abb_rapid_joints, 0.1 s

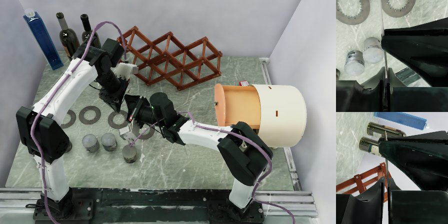R joints 47 102 59 28 -18 -104, 351 98 203, 41 88 -26, -4 30 95, 2. L joints -25 111 112 -82 12 2, 318 128 198, 6 -27 -96, -47 -86 21, 2. Camera -150 -23 944, 52 -3 -85, 0 -100 4
T_ROB_R: MoveAbsJ [47.3,102.3,58.7,27.9,-17.7,-104.4], vmax, fine, tool0;
T_ROB_R: g_MoveTo 2.2;
T_ROB_L: MoveAbsJ [-24.7,110.8,112.4,-81.9,12.1,2.4], vmax, fine, tool0;
T_ROB_L: g_MoveTo 2.2;

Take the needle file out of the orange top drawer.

T_ROB_R: g_MoveTo 20.3;
T_ROB_L: g_MoveTo 0.0;
